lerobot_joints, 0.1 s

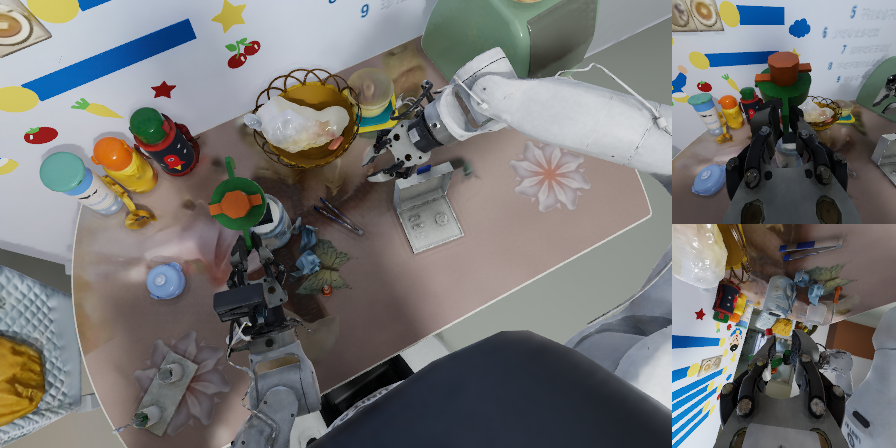R joints 18 -16 -25 -100 134 49 -2, 422 -229 216, 19 67 -71, -97 3 -24, 20. L joints 82 -66 -37 -117 80 39 1, 409 21 272, 94 -30 14, -31 -95 0, 8. Camera 213 -20 914, 22 -14 -97, -54 -84 0
{"right_j1.pos": 18.4, "right_j2.pos": -16.2, "right_j3.pos": -25.4, "right_j4.pos": -99.9, "right_j5.pos": 134.1, "right_j6.pos": 49.3, "right_j7.pos": -1.7, "right_grip.pos": 17, "left_j1.pos": 82.4, "left_j2.pos": -65.7, "left_j3.pos": -37.3, "left_j4.pos": -117.2, "left_j5.pos": 80.2, "left_j6.pos": 39.0, "left_j7.pos": 1.1, "left_grip.pos": 7}

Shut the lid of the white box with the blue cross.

{"right_j1.pos": 19.4, "right_j2.pos": -13.4, "right_j3.pos": -26.4, "right_j4.pos": -99.9, "right_j5.pos": 137.4, "right_j6.pos": 50.7, "right_j7.pos": -8.0, "right_grip.pos": 16, "left_j1.pos": 80.9, "left_j2.pos": -66.6, "left_j3.pos": -37.0, "left_j4.pos": -118.8, "left_j5.pos": 82.6, "left_j6.pos": 39.8, "left_j7.pos": -6.9, "left_grip.pos": 0}
